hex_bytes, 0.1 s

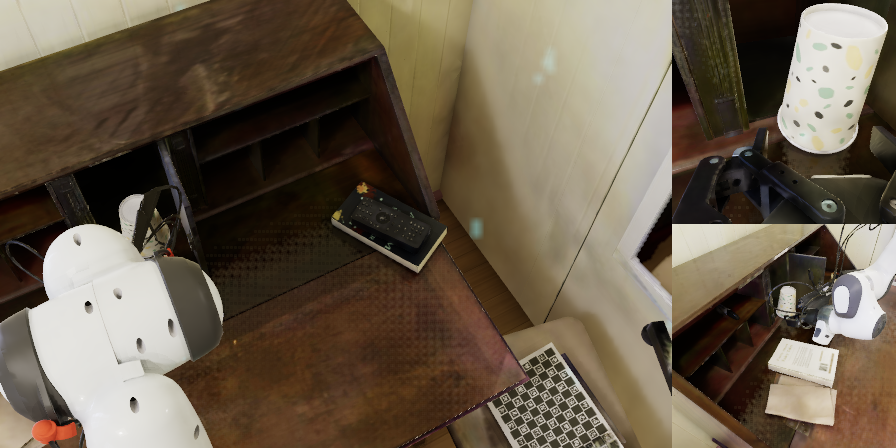R -362 1175 731, -11 35 93, 99 0 12, 84. Camera 1198, 0 83 56, 100 0 0

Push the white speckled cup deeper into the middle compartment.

7ED7FF7E6800800800010
